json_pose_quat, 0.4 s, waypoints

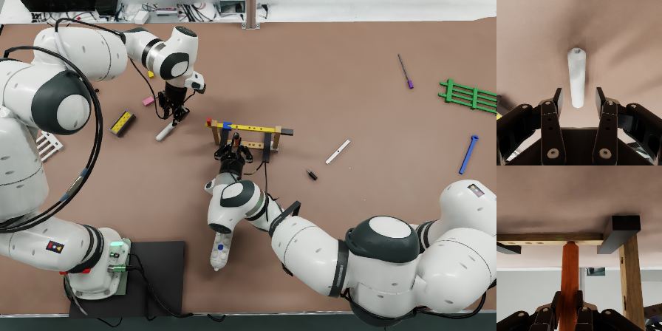R 362 68 86, 93 -12 -33, 12 99 -1, 21. L 470 323 52, -38 32 -87, -65 -76 1, 44. Camera -85 30 1055, 34 0 -94, -1 -100 0
{"right": {"position": [0.362, 0.068, 0.086], "rotation": [0.576, 0.048, 0.815, -0.040], "gripper": 0.021}, "left": {"position": [0.470, 0.323, 0.052], "rotation": [0.086, -0.904, 0.338, 0.245], "gripper": 0.044}}

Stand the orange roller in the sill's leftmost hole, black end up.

{"right": {"position": [0.366, 0.068, 0.087], "rotation": [0.557, 0.052, 0.828, -0.043], "gripper": 0.000}, "left": {"rotation": [0.086, -0.904, 0.339, 0.245]}}
